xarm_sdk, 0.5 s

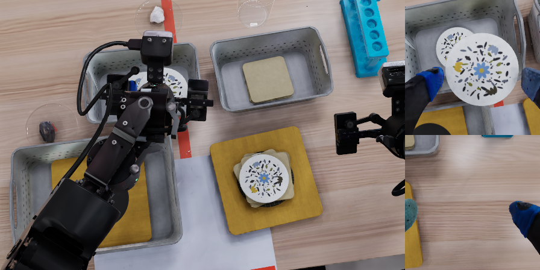R 286 -303 111, 50 -2 -87, -3 -100 0, 94. L 385 21 108, 51 -10 -85, -21 -98 -1, 81. Camera 51 5 903, 30 -4 -95, -14 -99 0
right.set_servo_cartesian([285.9, -302.8, 111.2, 179.8, -30.1, -1.6])
right.set_gripper_position(850)
left.set_servo_cartesian([384.6, 21.3, 107.9, -179.6, -31.3, -12.4])
left.set_gripper_position(733)

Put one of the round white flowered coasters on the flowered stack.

right.set_servo_cartesian([285.9, -302.8, 111.2, 179.7, -30.2, -1.5])
left.set_servo_cartesian([419.2, 54.7, 42.1, -179.7, -31.4, -1.8])
left.set_gripper_position(689)
